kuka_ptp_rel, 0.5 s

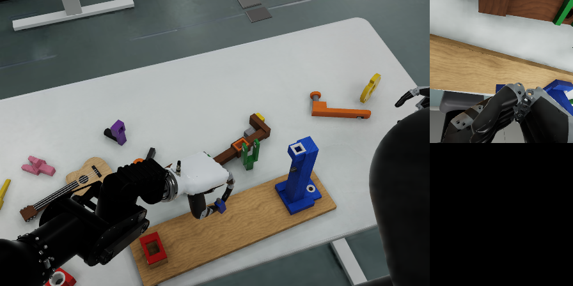R joints 38 -78 7 102 -28 -28 29, 411 -289 203, 38 93 0, 92 -37 10, 32, tips -46 122 179, -51 176 197, -52 124 145, -72 130 134, -91 136 124. L joints -66 27 1 -76 100 0 -16, 388 54 62, -40 -39 -83, 55 -83 13, 13, tips 52 117 185, 55 168 195, 55 125 144, 76 130 135, 96 133 126. Camera -14 172 858, 56 -15 -82, -26 -97 0

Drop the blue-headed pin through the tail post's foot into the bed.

R: PTP_REL {A1 -1.16, A2 -1.51, A3 -0.47, A4 3.69, A5 2.00, A6 2.54, A7 1.94}
R: GRIP(37.6)
L: PTP_REL {A1 3.18, A2 2.57, A3 -1.38, A4 -2.44, A5 -1.13, A6 4.58, A7 0.48}
L: GRIP(0.0)
